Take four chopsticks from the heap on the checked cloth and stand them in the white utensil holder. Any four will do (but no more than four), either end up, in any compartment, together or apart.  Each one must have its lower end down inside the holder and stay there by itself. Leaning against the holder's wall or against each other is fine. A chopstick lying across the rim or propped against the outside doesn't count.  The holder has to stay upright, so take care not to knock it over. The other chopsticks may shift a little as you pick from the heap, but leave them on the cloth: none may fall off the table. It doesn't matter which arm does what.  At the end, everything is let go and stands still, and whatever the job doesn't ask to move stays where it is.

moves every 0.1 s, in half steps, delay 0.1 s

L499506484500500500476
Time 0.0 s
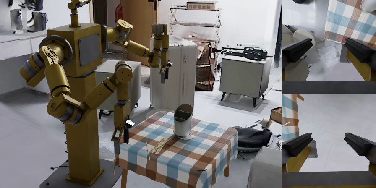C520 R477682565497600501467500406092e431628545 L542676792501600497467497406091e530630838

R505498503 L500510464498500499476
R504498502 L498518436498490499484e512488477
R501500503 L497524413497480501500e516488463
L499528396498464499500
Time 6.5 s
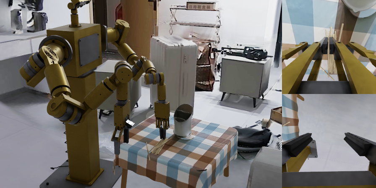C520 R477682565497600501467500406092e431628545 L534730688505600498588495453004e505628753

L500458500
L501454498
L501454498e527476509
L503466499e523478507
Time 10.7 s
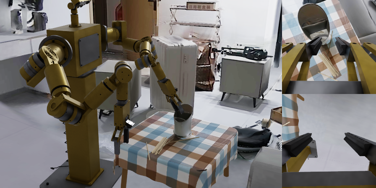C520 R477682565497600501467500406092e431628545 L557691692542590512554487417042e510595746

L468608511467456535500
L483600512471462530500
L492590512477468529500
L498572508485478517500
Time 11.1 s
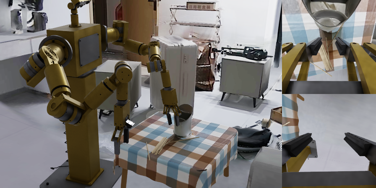C520 R477682565497600501467500406092e431628545 L550712692517599498579485440042e521605758

L503560508494490508500
L500542504e488534501
L500528504
L496514500
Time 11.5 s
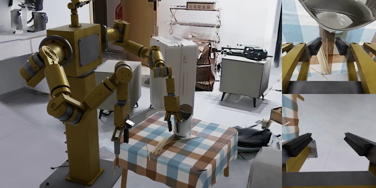C520 R477682565497600501467500406092e431628545 L551723693511599494585487448042e523612762

L496504500
hold
hold
hold
L494510495504498502474
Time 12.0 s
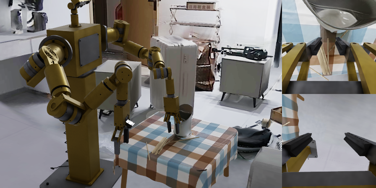C520 R477682565497600501467500406092e431628545 L551724693511599494585488448042e521614761

L488518489504498504474
L490520488501500503483
L494520495
L497520501
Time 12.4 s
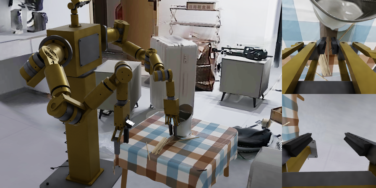C520 R477682565497600501467500406092e431628545 L550727692509599495585490448015e516616756

L498518499
L498518499
L498518499
L498510499
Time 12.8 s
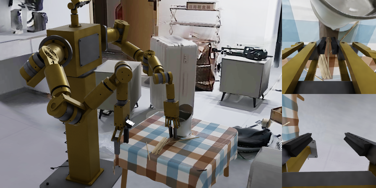C520 R477682565497600501467500406092e431628545 L550731692509599495585490448015e513618754

L498504499
hold
hold
hold
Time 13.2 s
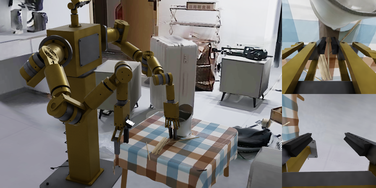C520 R477682565497600501467500406092e431628545 L550732692509599495585490448015e511619753

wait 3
L500500500500500500485
L500500500500500500485
L500500500500500500494
hold
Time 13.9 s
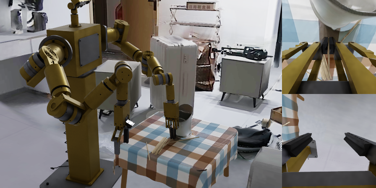C520 R477682565497600501467500406092e431628545 L550732692509599495585490448004e511619753

hold
hold
L497494501
L497486501
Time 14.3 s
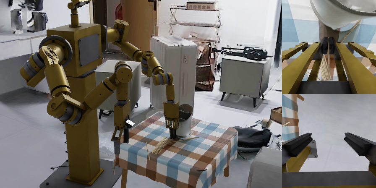C520 R477682565497600501467500406092e431628545 L549732691509599495585490448004e512618754

L498468499
L502454501
L504450500
L503454499
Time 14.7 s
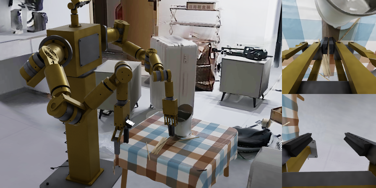C520 R477682565497600501467500406092e431628545 L547726692508600496585491448004e517615757

L503464499
L503474499
L503488499
L503496499
